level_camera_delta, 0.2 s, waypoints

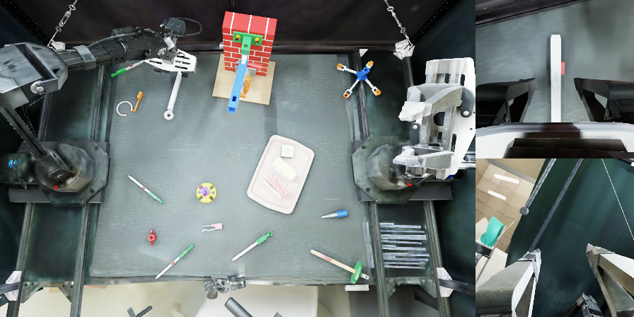R 191 301 95, -76 -49 -42, -13 -53 84, 41. L -188 833 485, 3 97 25, 98 2 -21, 45. Camera 877, 1 97 23, 100 -1 0

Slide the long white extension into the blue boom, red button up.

R493502502499500498501 L495511501500500501501
